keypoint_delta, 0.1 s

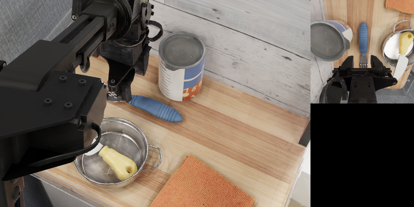R -33 548 388, -1 100 1, -42 1 -91, 38. Camera 600, 0 84 54, 100 0 0

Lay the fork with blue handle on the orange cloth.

R502518499498500497502500505
